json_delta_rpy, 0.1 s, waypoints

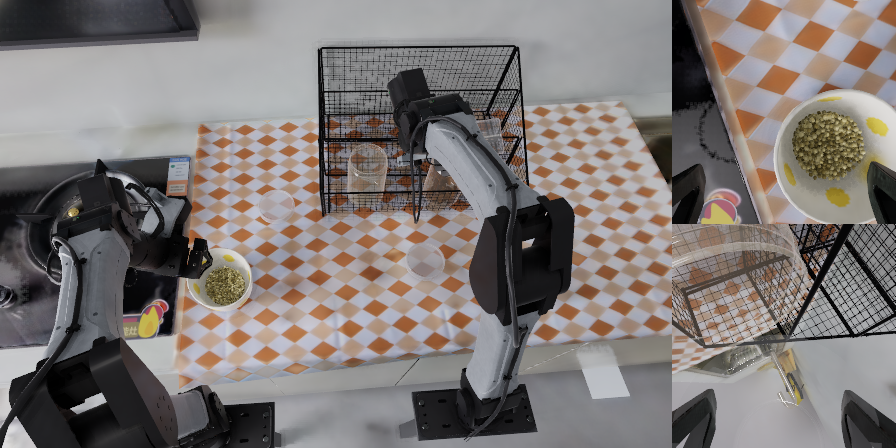R 449 -270 199, 36 -74 -57, 88 7 46, 73. L 284 278 118, 29 -21 -93, -26 -96 13, 98. Camera -46 19 827, 47 -3 -88, -7 -100 0

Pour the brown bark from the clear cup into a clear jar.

{"right": {"position": {"x": -4.5, "y": -4.5, "z": 2.4}, "rotation": {"roll": -3.0, "pitch": 1.0, "yaw": -1.3}, "grip": 0.33}, "left": {"position": {"x": -0.3, "y": 0.3, "z": -0.3}, "rotation": {"roll": 0.2, "pitch": 0.3, "yaw": -0.5}}}
